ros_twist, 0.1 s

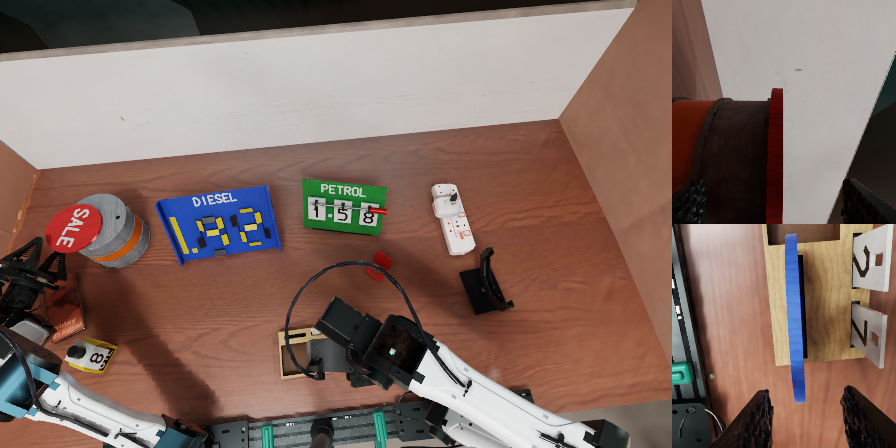R 128 -80 160, 9 18 -98, 100 2 10, 34. L 438 588 127, 96 -28 0, 0 1 100, 60. Camera 49 -50 878, 45 -3 -89, -10 -99 -2

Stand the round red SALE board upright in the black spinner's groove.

right_twist: {linear: {x: 0.000, y: 0.000, z: 0.000}, angular: {x: 0.00, y: 0.00, z: 0.00}}
right_gripper: {position: 0.034}
left_twist: {linear: {x: 0.032, y: -0.007, z: 0.000}, angular: {x: 0.00, y: 0.00, z: 0.00}}
left_gripper: {position: 0.060}
